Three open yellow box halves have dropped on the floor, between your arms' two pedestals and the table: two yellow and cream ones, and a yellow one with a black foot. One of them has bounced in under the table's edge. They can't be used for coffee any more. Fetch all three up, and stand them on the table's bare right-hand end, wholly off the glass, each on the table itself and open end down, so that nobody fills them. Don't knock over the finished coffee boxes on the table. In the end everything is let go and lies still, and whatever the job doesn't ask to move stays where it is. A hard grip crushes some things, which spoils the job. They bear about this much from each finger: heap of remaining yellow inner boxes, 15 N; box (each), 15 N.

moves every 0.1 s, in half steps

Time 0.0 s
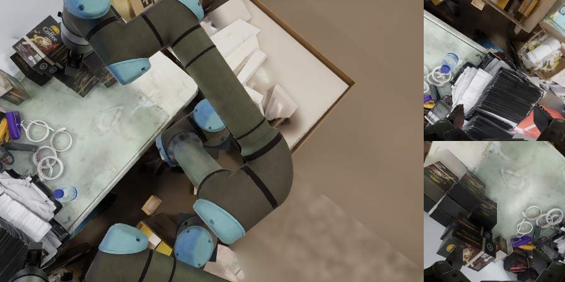C580 R411687346452588507487501401088 L395688209452588505489500401087

R504502534498508498500
R509504566498516498500
R519506608495526497500 L500502502
R526506625495530497500 L498504502
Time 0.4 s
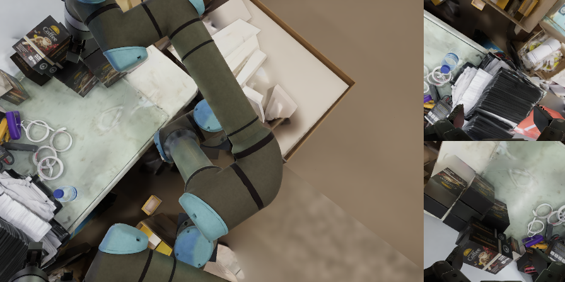C580 R412688355454588510479500402088 L395688209452588505489500401087

R538508631493534497500 L497506505
R542508622493532497500 L497508507500500498500
R543506608495528497500 L498512511
R544506600495524497500 L496516513499502496500
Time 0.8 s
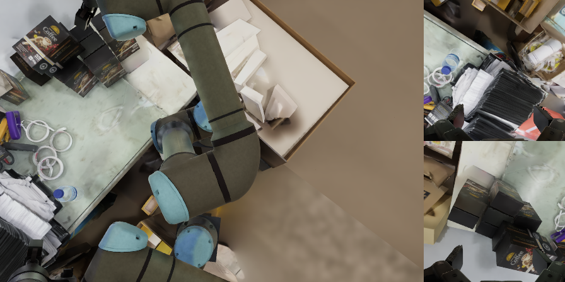C580 R419689379458590515460497409088 L394689210453588505489500401087

R548508592496524499500 L495520517499502494500
R552508592496524499500 L494524520499502494500
R564510598494526499500 L495534527500502492500
R575510606494530499500 L494540532500504492500
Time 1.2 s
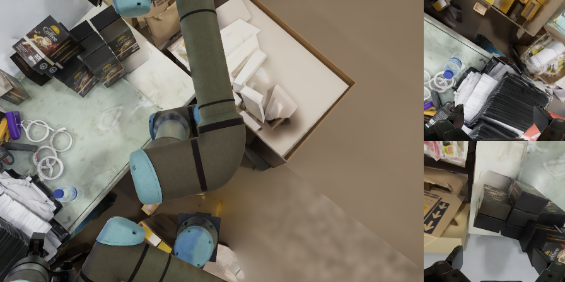C580 R431691398463591519444494417088 L393694214457590505488500401087

R600514617492534500500 L493550540500504490500
R613516623492538500500 L494554544498504488500
R631520621492538500500 L495564550497504486500
R638520612492540500500 L498570555495506485500
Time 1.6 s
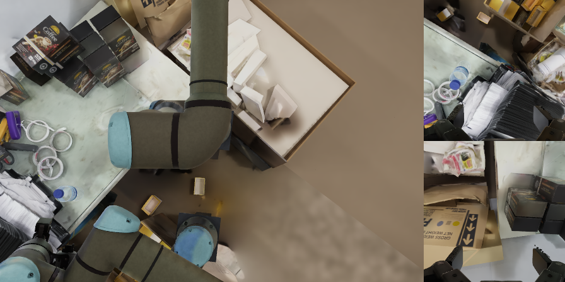C580 R452695420468592522426490433088 L392705223464593505485500401087

R648520600492538502500 L502582561495506485500
R652520593492538502500 L506584564495506483500
R658522579492536502500 L512592563493504483500
R662524571492538502500 L516594564492506481500
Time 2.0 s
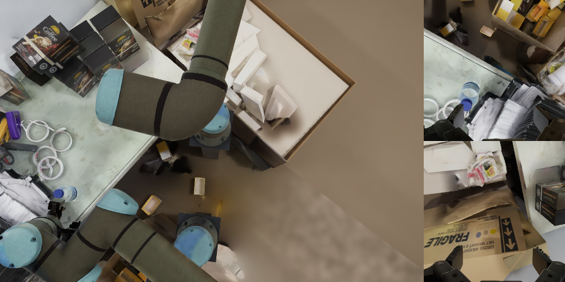C580 R481699436473593524412486454088 L394721234475597502481498402087

R669524555493538503500 L523602565488506482500
R670526547493536503500 L527606564488506482500
R674526534493536503500 L537616564484506483500
R674528525493536503500 L542620561482506483500
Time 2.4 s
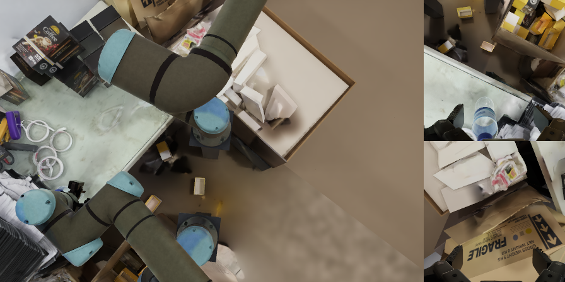C580 R512704444477594526404483476088 L399741246486599495477492403087

R677528509494536503500 L556628556478508482460
R678528502494534503500 L562632549476508482460
R675528489495534505500 L575638539473508485460
R675530480495534505500 L583640531469508488469
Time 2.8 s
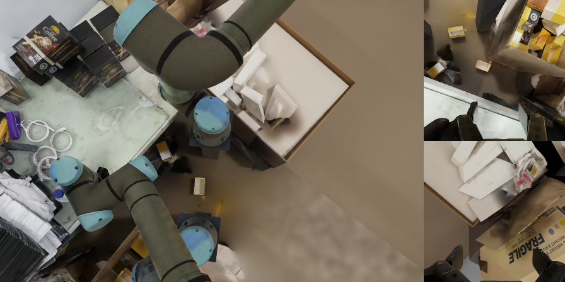C580 R544709444480594527402479499088 L412766255496598479471479407051

R672532465495534505500 L594642514464510491485
R671532459495534505500 L598642501462512493493
R669532445495534505500 L597640487460514502500
R665532438495534507500 L594636480459514508500
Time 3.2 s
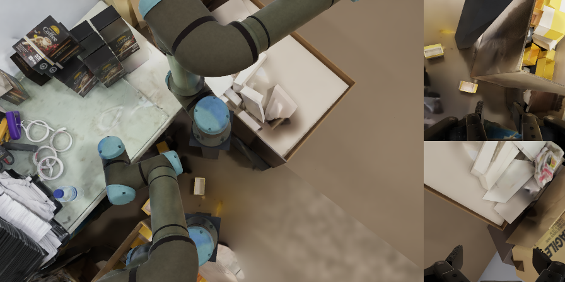C580 R576715436483594528405476521088 L429792255496590456463458417040

R659532425497532507500 L587632465458518524500
R655534419497532507500 L581632454458522537500
R647536406497532505500 L555610436466530554500
R644536403497534505500 L531590429471532561500
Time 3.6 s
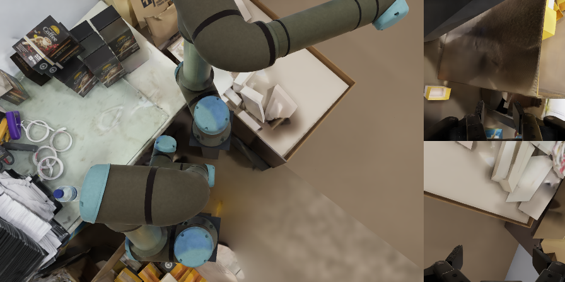C580 R604722420485594529412473540088 L443815245467572439467430436040

R638536390497532507500 L501556443484536562500
R633536385497532507500 L487540464491536561500
R623536376498532509500 L488532502504534550500
R618538371499532506500 L499540527510530541500
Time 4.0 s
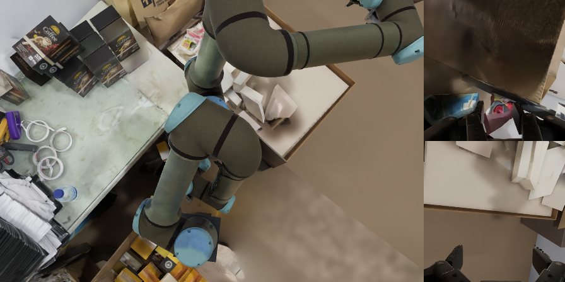C580 R627729398487594531424470558088 L442823241431551448482419445040

R608538363499532506500 L520552553517522525500
R601538358499530506500 L534560561520518517500
R592538352499532506500 L552574569524514508500
R587540347500530508500 L559582572525512503500
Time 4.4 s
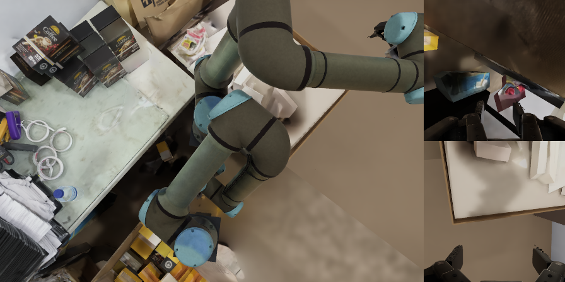C580 R646736372489594533438468572088 L448834252421549463483425436040

R574540347501530506500 L564588567526508499500
R566540347501530506500 L562586559526506499500
R549536364501526506500 L565596553528504497500
R540532380501522506500 L567604552529502494500
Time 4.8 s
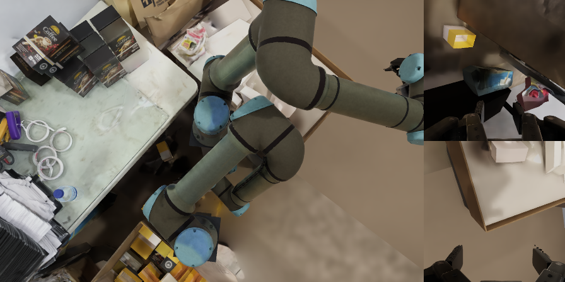C580 R657743346491593535453465581088 L460851263421556475480438425040

R526522413501516504500 L573628549535498491500
R518516433500512502500 L575642549537494491500
R508506468 L573656541540490488500
R505502485 L570658537540490484500
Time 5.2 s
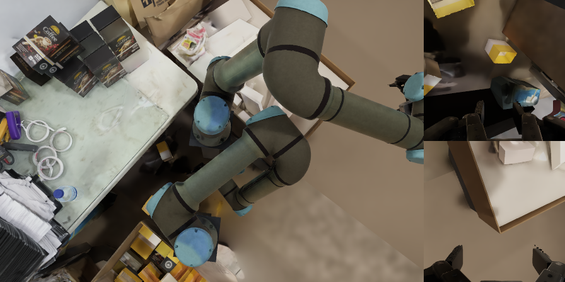C580 R660745335492593536460464584088 L474878272426566487480459411040

L563664529539488482500
L558668524537486483500
L545668514537482481500
L540668509535482479500
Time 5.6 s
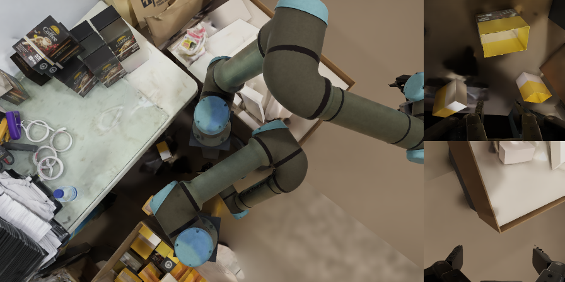C580 R660745335492593536459464584088 L484908276435576498485485402040

L523648502529486482500
L512628500522488486500
L502590498514492489500
L498568500509494492500
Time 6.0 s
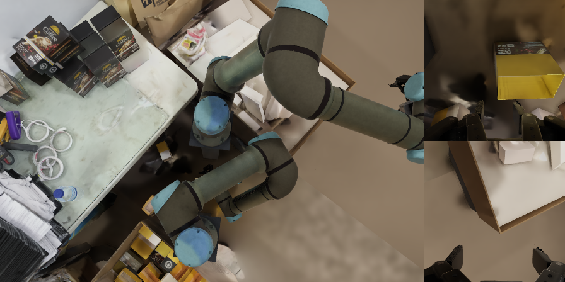C580 R660745335492593536459464584088 L486930276442581504492499400040

L496534499
L498516500
hold
hold
L496514499
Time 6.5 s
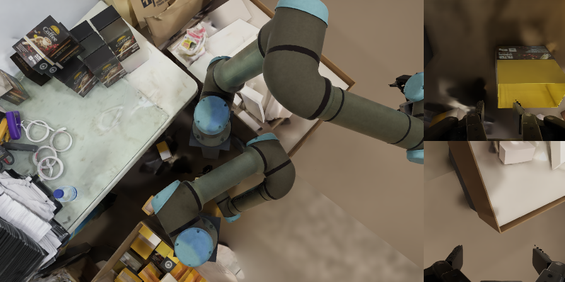C580 R660745335492593536459464584088 L486933276443582505492500400040

L494528499
L489538498500498500500
L489538498
L489536498500496500500
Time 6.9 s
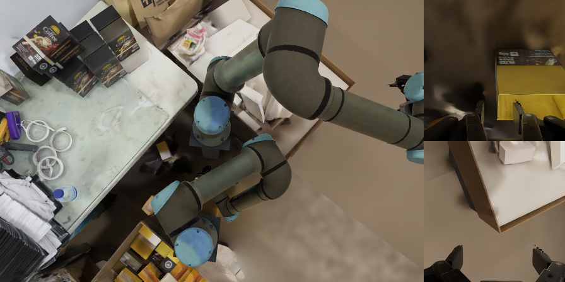C580 R660745335492593536459464584088 L485939276443582504493500400040

L491534498
L496520499
L498508498
hold
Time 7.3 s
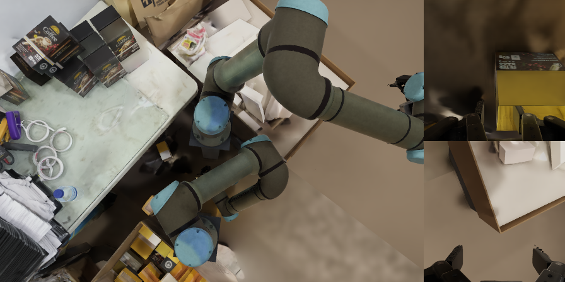C580 R660745335492593536459464584088 L484943276443582503494500400040

hold
L500500500500500500463
L500500500500500500463
L500500500500500500463
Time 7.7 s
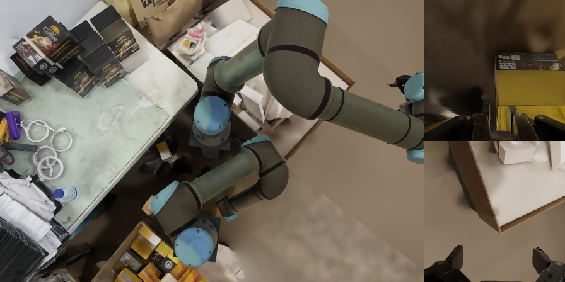C580 R660745335492593536459464584088 L484943276443582503494500400016

L500500500500500500479
L500500500500500500495
hold
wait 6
L502482500
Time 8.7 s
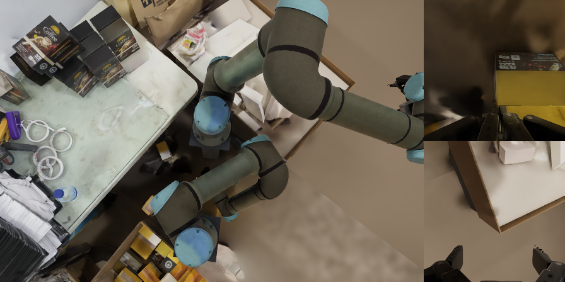C580 R660745335492593536459464584088 L484943276443582503494500400003

L504462499
L506450501
L507456503
L504474501
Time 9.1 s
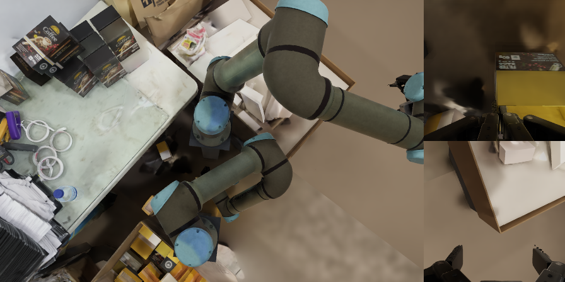C580 R660745335492593536459464584088 L484935275443582503494500400003

L504490501
hold
hold
L490470502498498511497
L476440505496498519497
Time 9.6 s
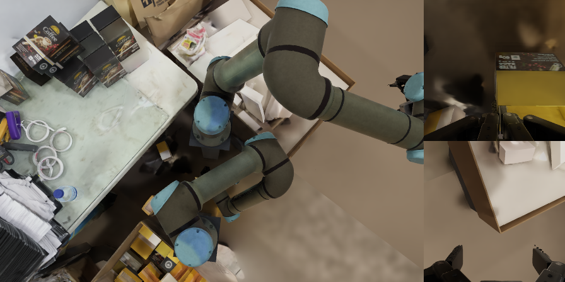C580 R660745335492593536459464584088 L483932275440580502495499400003

L459394508494498532497
L447372508493498538497
L440346505492498542514
L438340504490500543500
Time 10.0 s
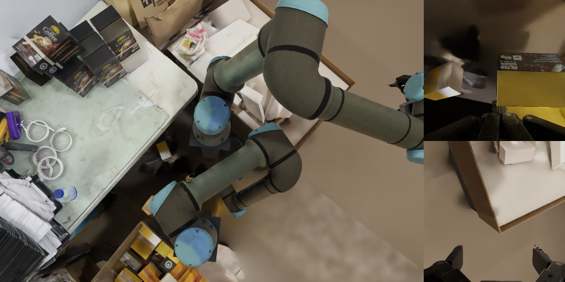C580 R660745335492593536459464584088 L473907276422563498497493400007

L439334502489500539500
L441336499489502539491
L440334497489502537487
L442336495487502537487
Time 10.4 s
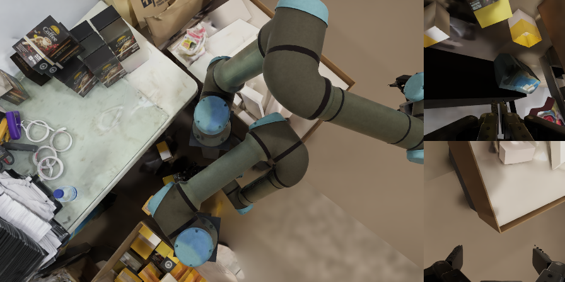C580 R660745335492593536459464584088 L461877276409541495499485401004

L442334495486502535500
L444334493486504533500
L444334493486504531500
L443334491486504531500
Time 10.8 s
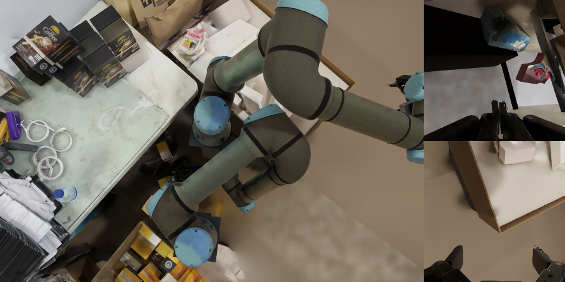C580 R660745335492593536459464584088 L451846274402520494501475403003

L445342488485502529496
L446350486485502527514
L452364483486498523500
L454370482488498523500
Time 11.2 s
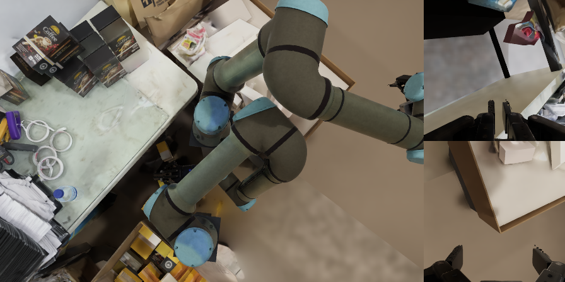C580 R660745335492593536459464584088 L441818271400502493506467406015

L452372475488494521491
L452372471486490521485
L452374460485486519485
L455378458487484517500
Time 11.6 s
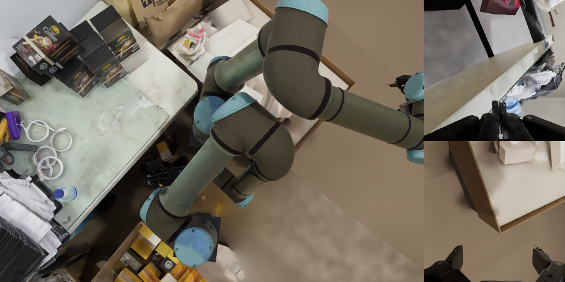C580 R660745335492593536459464584088 L432795265402488487517460410003

L456380462490486514500
L459382469494488513500
L456388496500498508500
L454394517505504505497
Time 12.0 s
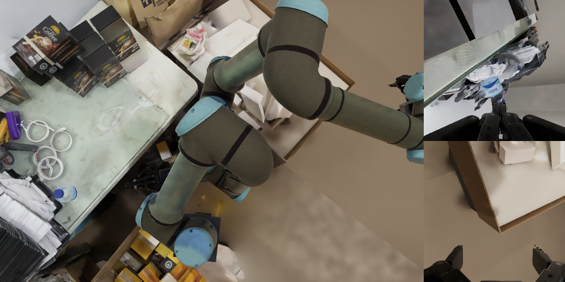C580 R660745335492593536459464584088 L424773261404480482525459412003

L456422555515518495514
L458446579522524490500
L466470610533534481500
L469478624539538480491
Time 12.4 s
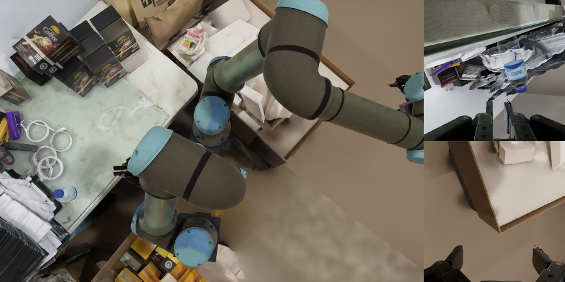C580 R660745335492593536459464584088 L417764274401487493511469406016

L475482633543542479487
L476482631541544480487
L483478632541546480500
L489476631541548482500
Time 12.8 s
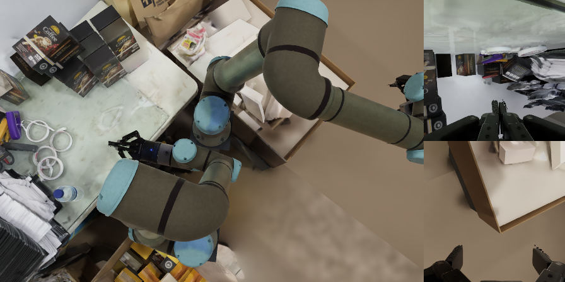C580 R660745335492593536459464584088 L413760298402498520480496402003

L496472625541548482500
L500468616543550481500
L501464598547548479497
L498460584550548476497
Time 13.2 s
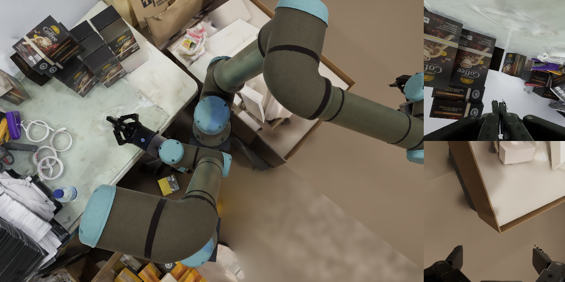C580 R660745335492593536459464584088 L413754322415500553450530419002

L495462558553546469497
L491464540556546463500
L492474510554544455500
L494482491551544449500
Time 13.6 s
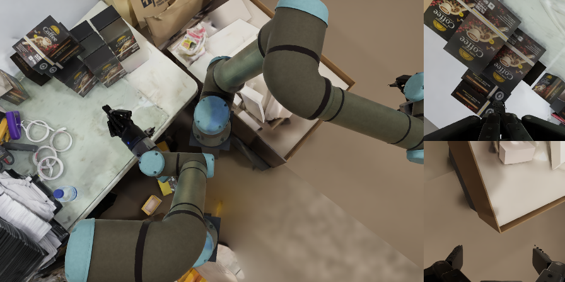C580 R660745335492593536459464584088 L411748328431496572442563448000

L504492469546544442499
L512498457543542439500
L524510444537540436500
L533516439532540435500
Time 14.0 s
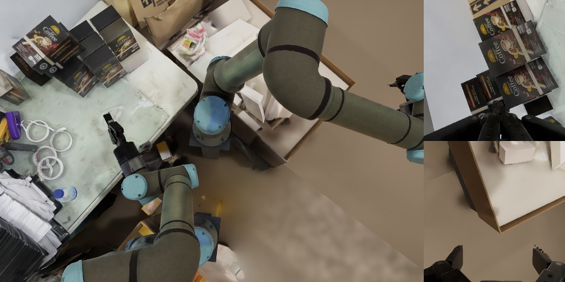C580 R660745335492593536459464584088 L413748321452496587463592484000

L539524439523536441500
L540528441518530446500
L530538457509518464500
L521544472505512475500
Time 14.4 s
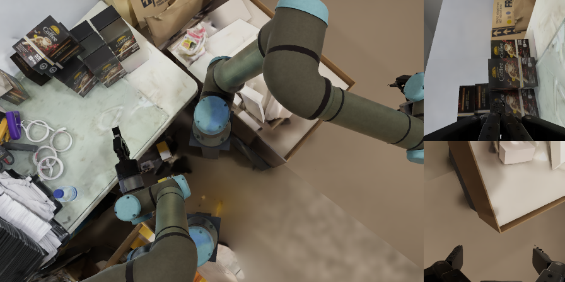C580 R660745335492593536459464584088 L421754310470499595497600500000

L510542488502506489499
L503534495
L500520500
L500510500
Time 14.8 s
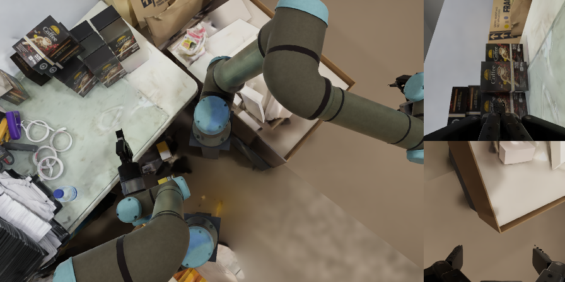C580 R660745335492593536459464584088 L421760309471499596500600501000

hold
hold
L499480515512498498540
L497462529524498495540
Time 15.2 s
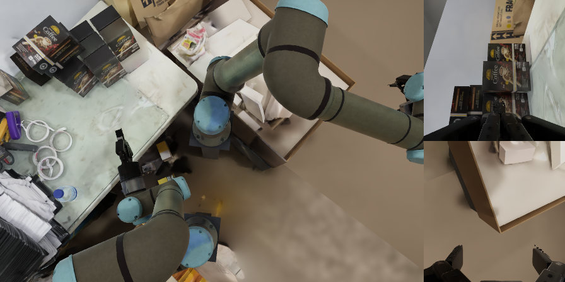C580 R660745335492593536459464584088 L421759310471497596501600503000

L501432547541498490540
L504418550550498486540
L511402547559500478540
L515402538563502476540
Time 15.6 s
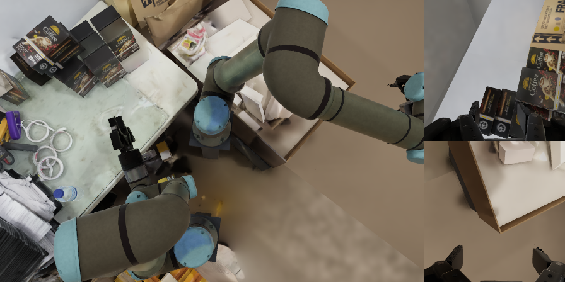C580 R660745335492593536459464584088 L422742319468467589511592538058

L523402522567508469533
L525408512567512467520
L526416495568516462507
L524422487568518460500
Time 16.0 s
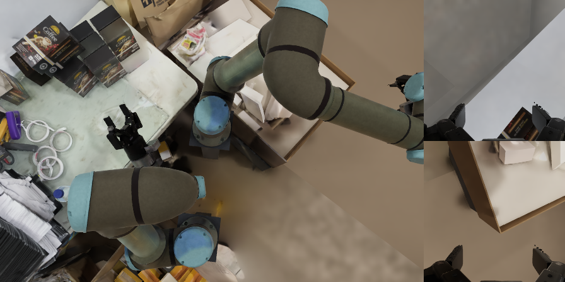C580 R660745335492593536459464584088 L427725321464439570532563571085

L521434473569524456500
L520442466569526454500
L516458458566530453500
L514468457566532453500
